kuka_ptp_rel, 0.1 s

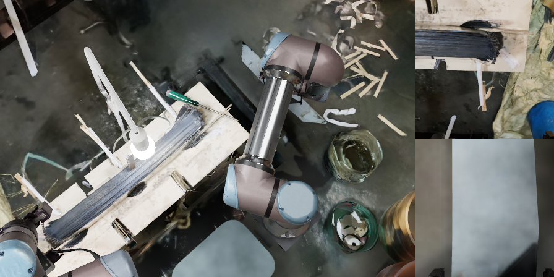R joints 30 -7 83 -165 -90 -59, 426 -716 8, 0 0 -100, 1 100 0, 88. L joints 73 -126 111 -103 -82 -15, 378 306 858, 49 -2 -87, 1 100 -2, 88. Camera -22 99 1959, 23 -21 -95, -66 -75 0

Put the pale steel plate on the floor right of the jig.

R: PTP_REL {A1 -0.01, A2 -2.60, A3 2.01, A4 0.60, A5 0.00, A6 -0.01}
